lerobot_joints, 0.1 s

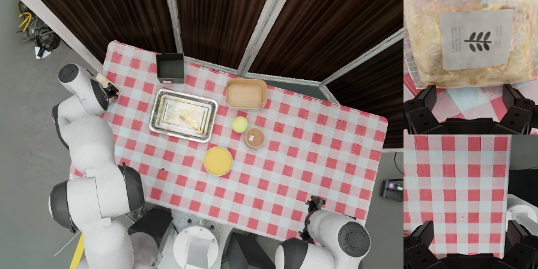R joints 1 -41 1 -155 -1 113 46, 325 -245 292, -1 -2 -100, -100 -2 1, 85. L joints 9 38 23 -108 -25 134 -61, 521 550 20, -6 -12 -99, 89 -45 0, 76. Camera 379 113 1309, 10 3 -99, 29 -96 0
{"right_j1.pos": 0.9, "right_j2.pos": -40.7, "right_j3.pos": 0.5, "right_j4.pos": -154.6, "right_j5.pos": -0.8, "right_j6.pos": 113.1, "right_j7.pos": 45.8, "right_grip.pos": 100, "left_j1.pos": 8.8, "left_j2.pos": 37.9, "left_j3.pos": 23.1, "left_j4.pos": -107.6, "left_j5.pos": -25.4, "left_j6.pos": 133.6, "left_j7.pos": -60.6, "left_grip.pos": 90}

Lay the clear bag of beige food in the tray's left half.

{"right_j1.pos": 0.9, "right_j2.pos": -40.7, "right_j3.pos": 0.5, "right_j4.pos": -154.6, "right_j5.pos": -0.8, "right_j6.pos": 113.1, "right_j7.pos": 45.8, "right_grip.pos": 100, "left_j1.pos": 11.2, "left_j2.pos": 30.8, "left_j3.pos": 22.9, "left_j4.pos": -110.3, "left_j5.pos": -27.0, "left_j6.pos": 130.8, "left_j7.pos": -56.4, "left_grip.pos": 68}
